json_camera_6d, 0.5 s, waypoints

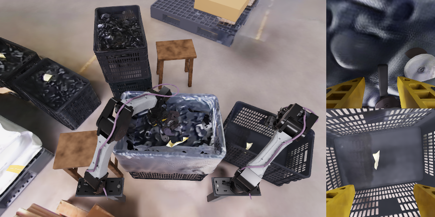R 696 119 1161, 23 30 93, 82 45 -35, 73. L -24 72 1031, 7 51 86, 86 -46 20, 40. Camera 1464, 0 -52 -85
{"right": {"position": [0.696, 0.119, 1.161], "rotation": [0.519, -0.842, 0.150, 0.825, 0.446, -0.348], "gripper": 0.073}, "left": {"position": [-0.024, 0.072, 1.031], "rotation": [-0.502, -0.724, 0.473, 0.862, -0.465, 0.204], "gripper": 0.040}}

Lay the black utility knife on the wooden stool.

{"right": {"position": [0.696, 0.119, 1.161], "rotation": [0.519, -0.842, 0.151, 0.825, 0.446, -0.348], "gripper": 0.073}, "left": {"position": [-0.022, 0.078, 1.046], "rotation": [-0.504, -0.725, 0.470, 0.861, -0.469, 0.199], "gripper": 0.023}}
